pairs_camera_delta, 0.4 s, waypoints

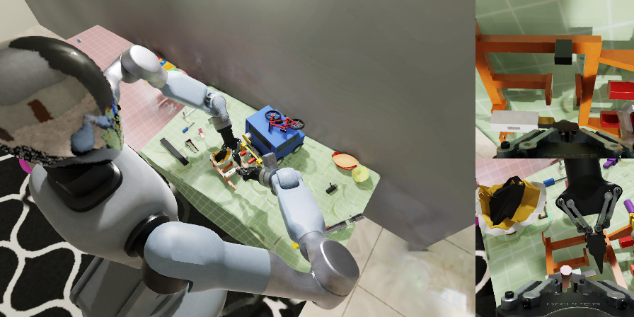R 1 47 1165, -55 -10 83, 81 -30 50, 11. L 9 30 1250, 37 88 31, 81 -46 36, 0. Camera 1122, 0 -55 -84

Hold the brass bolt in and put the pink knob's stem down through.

R: position x=-27 y=-21 z=+2 rotation rx=+4.0 ry=+6.2 rz=-9.2 grip=-11 | L: position x=+0 y=+0 z=+0
